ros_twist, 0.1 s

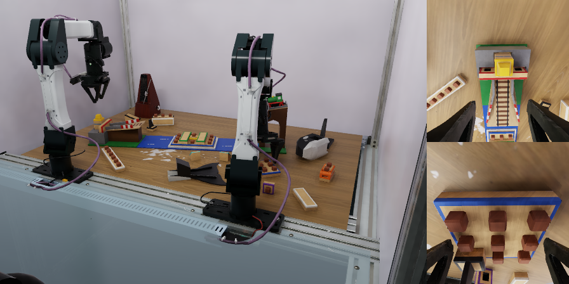R 270 -266 34, -19 -16 -97, 62 -78 0, 89. L 271 372 176, 0 2 -100, 95 32 1, 52. Camera -722 -550 503, 85 38 -37, 41 -91 0

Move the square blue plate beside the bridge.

right_twist: {linear: {x: 0.000, y: 0.000, z: 0.000}, angular: {x: 0.00, y: 0.00, z: 0.00}}
right_gripper: {position: 0.089}
left_twist: {linear: {x: 0.000, y: 0.000, z: 0.000}, angular: {x: 0.00, y: 0.00, z: 0.00}}
left_gripper: {position: 0.053}
